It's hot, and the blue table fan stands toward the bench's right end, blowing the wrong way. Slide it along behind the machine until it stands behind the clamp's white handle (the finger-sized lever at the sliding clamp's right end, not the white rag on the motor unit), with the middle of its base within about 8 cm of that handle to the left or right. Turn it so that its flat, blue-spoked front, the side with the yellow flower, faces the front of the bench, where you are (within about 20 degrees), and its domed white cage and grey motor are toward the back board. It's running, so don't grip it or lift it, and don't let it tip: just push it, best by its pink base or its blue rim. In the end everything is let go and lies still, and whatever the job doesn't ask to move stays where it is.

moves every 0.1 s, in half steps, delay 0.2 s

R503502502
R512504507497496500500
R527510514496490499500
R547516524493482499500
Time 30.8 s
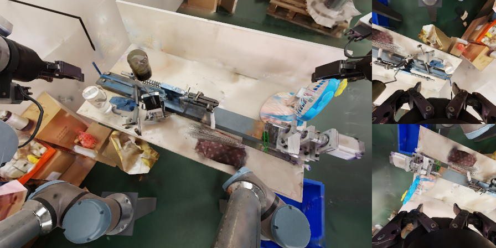C565 R596584321505588548400503505088 L412589327502589546400500503088

R568524533490476500500
R589532542488468503500
R608544550486462504500
R626556554488456506500
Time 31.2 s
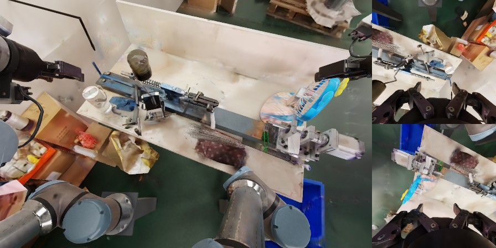C565 R602587324501589545400503497088 L412589327502589546400500503088

R645568556489450507500
R659580554491446508500
R672594550494444511500
R682608544497442513500
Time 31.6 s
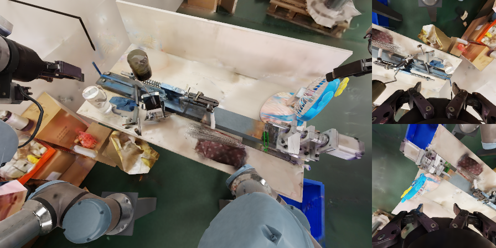C565 R618594331491591539402500478088 L412589327502589546400500503088

R689622535503440515500
R693634528506440518500
R691644516512440517500
R687652508516444518500
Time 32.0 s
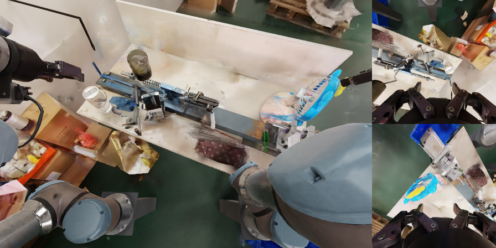C565 R640607336476591534411494455088 L412589327502589546400500503088

R681656498521446519500
R670660489524450519500
R656658481526454518500
R642654475528460517500
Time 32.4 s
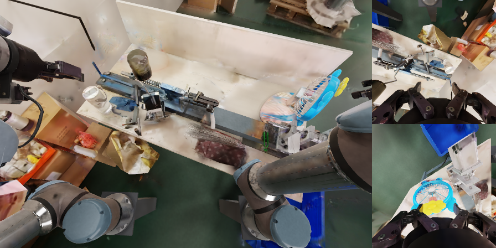C565 R662625337461586533425491435088 L412589327502589546400500503088

R625646471527464514500
R608632470526470513500
R588614473523476510500
R568594475519480508500
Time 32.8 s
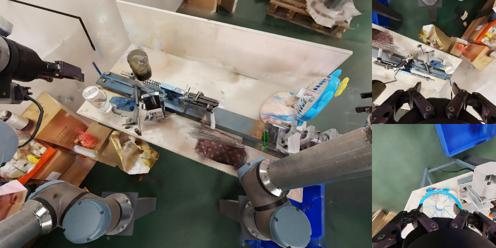C565 R679643334450580534438494422088 L412589327502589546400500503088

R549568483516486505500
R530544488510492503500
R518526494506496502500
R510512497
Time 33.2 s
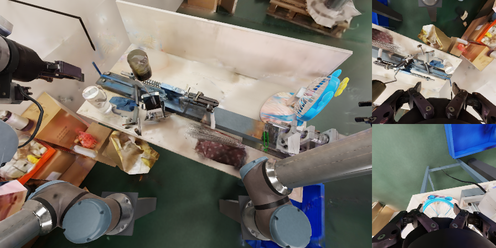C565 R686654331445575536444499417088 L412589327502589546400500503088

R506506499
R503502500
hold
hold
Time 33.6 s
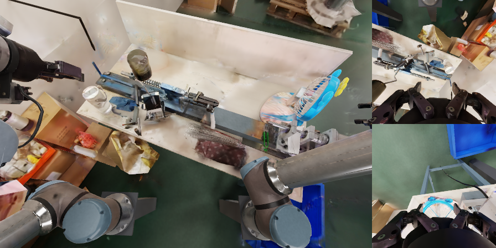C565 R687655331444574537444500417088 L412589327502589546400500503088

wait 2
R493510502
R486518504502500501500
R478528508
R473534509503502502500
R469536511
R469536511
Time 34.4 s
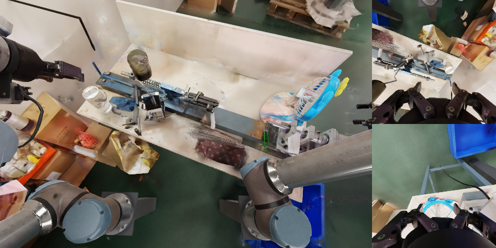C565 R686658332444574537444500417088 L412589327502589546400500503088

R471532510500502503500
R470530509500502503500
R469530511502502504500
R467532512
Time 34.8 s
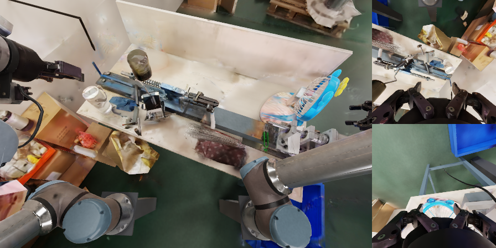C565 R683662333443573538444500417088 L412589327502589546400500503088

R466532511503504502500
R466534511
R464534513503504502500
R469528511
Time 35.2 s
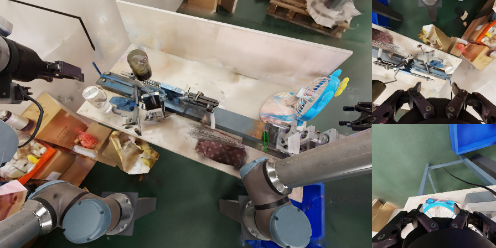C565 R679666334443572540443500418088 L412589327502589546400500503088

R469528511502502504500
R467526512502502504500
R466528514502504504500
R463530514502504504500
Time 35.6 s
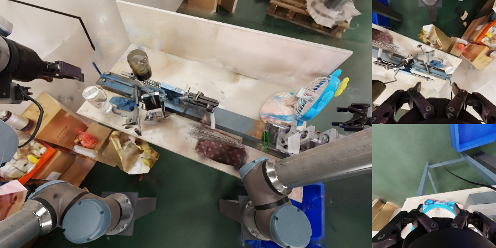C565 R675670335443571541442500419088 L412589327502589546400500503088

R463532514502504504500
R460532515502504504500
R464528513
R463524514505504504500
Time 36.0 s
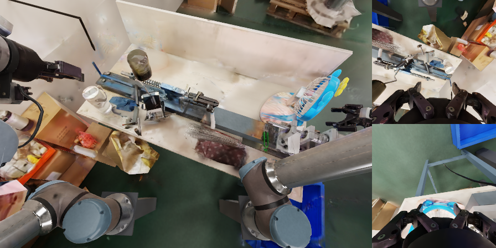C565 R671673337442569543440500420088 L412589327502589546400500503088

R462522516503504505500
R461520517505504507500
R458518518505506507500
R457518519505506507500
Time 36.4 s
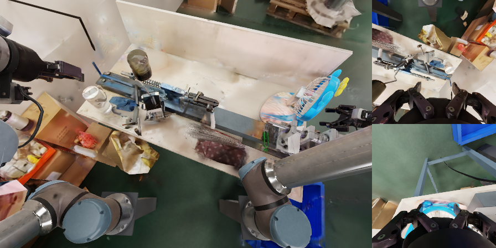C565 R667676339442568545439500421088 L412589327502589546400500503088

R455518521505506507500
R461514517503504505500
R461508517
R459504519
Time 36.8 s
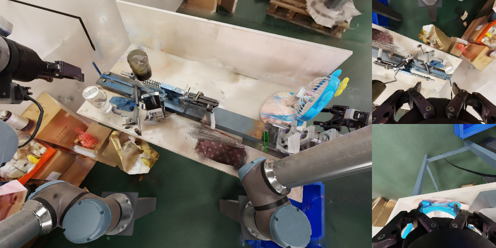C565 R662678341441565548437500422088 L412589327502589546400500503088

R458502520
R457500522
R462500519
R461498520
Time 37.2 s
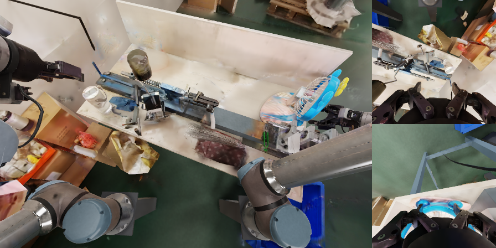C565 R658679343440564548437499423088 L412589327502589546400500503088

R461498520
R458498520
R454498522
R454498522
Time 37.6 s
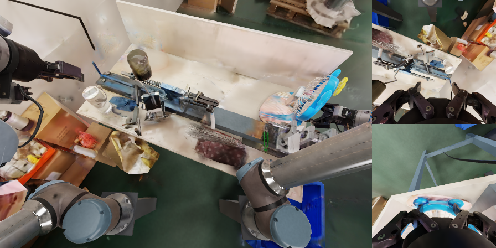C565 R653679346440564548437499423088 L412589327502589546400500503088

R453498524
R453498524
R462498519
R462498519
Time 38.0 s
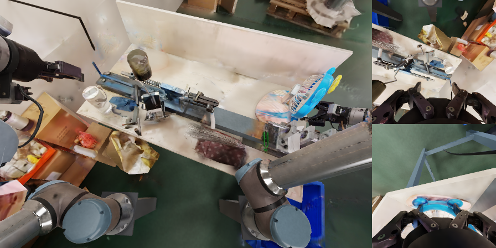C565 R648679348440564548437499423088 L412589327502589546400500503088

R462498519
R458498520
R455498521
R454498522
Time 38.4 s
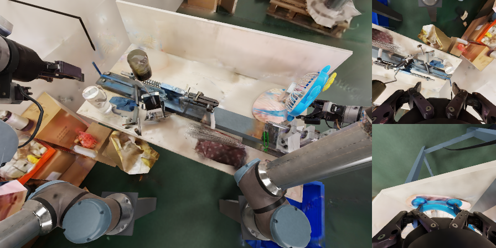C565 R644679351440564548437499423088 L412589327502589546400500503088

R453498524
R453498524
R462498519
R462498519
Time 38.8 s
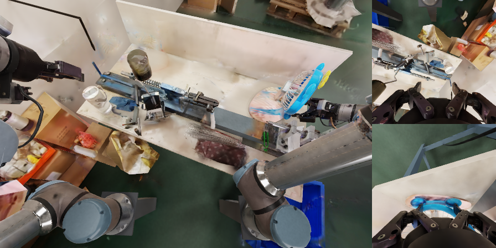C565 R639679353440564548437499423088 L412589327502589546400500503087

R461498517
R458498520
R455500521
R454500522
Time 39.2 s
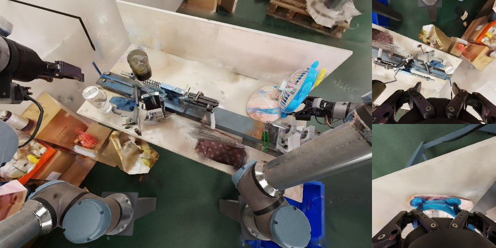C565 R634679356440564548437499423088 L412589327502589546400500503087

R453500521
R451500523
R461500517
R461500517
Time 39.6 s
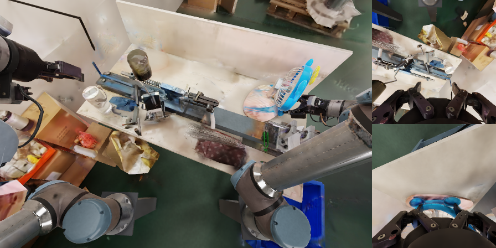C565 R629679358441564549437500423088 L412589327502589546400500503087

R461500517
R500500500
R500500500
R505500497
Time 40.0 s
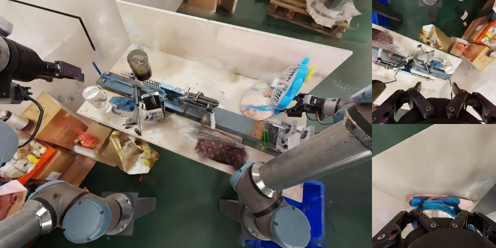C565 R626679360440564549437500423088 L412589327502589546400500503087

R505500497
R504500498
hold
hold
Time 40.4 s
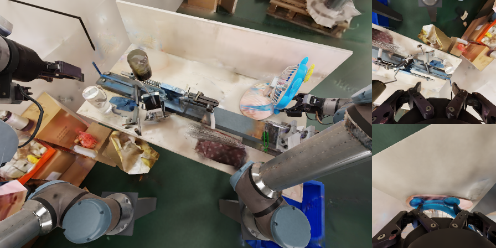C565 R627679360440564548437500423088 L412589327502589546400500503087

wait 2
R511498496498496496500
R522498492495490493500
R531496489493486489500
R533496500492486488500
R530496514490486487500
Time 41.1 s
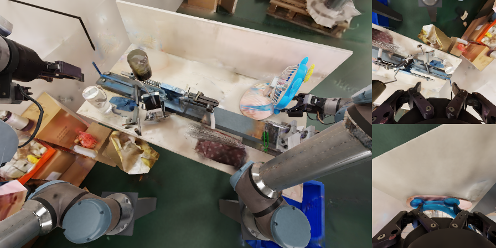C565 R628679359441566546438500421088 L412589327502589546400500503087

R526496525490488487500
R508498529493490489500
R491498531495494493500
R479500527
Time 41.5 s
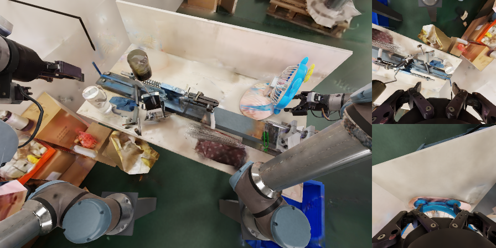C565 R632678361442571540443500418088 L412589327502589546400500503087

R469500524
R462500519
R458500518
R452500516
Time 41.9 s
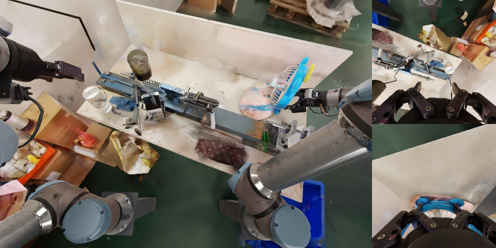C565 R630678364442572538444500417088 L412589327502589546400500503087

R451498517
R449498516
R459498513
R460498512
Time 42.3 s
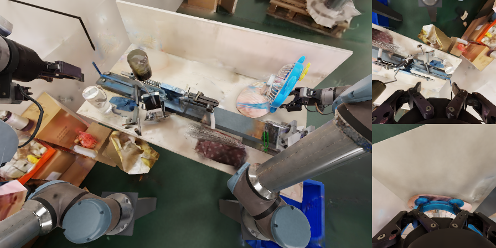C565 R624679366442572538444499417088 L412589327502589546400500503087

R459498513
R456498514
R452498516
R450498514
